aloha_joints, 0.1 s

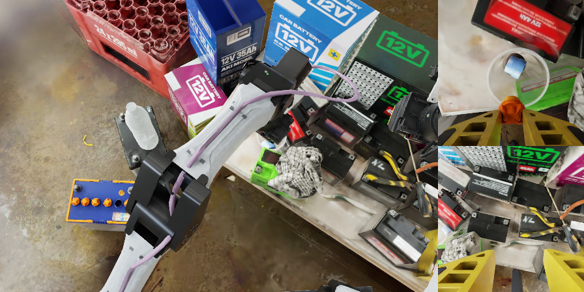R joints -25 84 88 -69 0 0, 301 -351 324, 37 -17 -91, -42 -91 0, 38. L joints -41 137 123 -66 2 1, 380 -127 150, 11 -14 -98, -68 -74 3, 17. Camera 69 0 892, 35 -2 -94, -6 -100 0
[-0.720, 2.395, 2.154, -1.148, 0.035, 0.023, 0.18, -0.443, 1.474, 1.533, -1.212, -0.008, -0.003, 0.40]

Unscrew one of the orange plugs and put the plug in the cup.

[-0.741, 2.432, 2.236, -1.158, 0.003, 0.001, 0.10, -0.443, 1.474, 1.533, -1.212, -0.008, -0.003, 0.39]
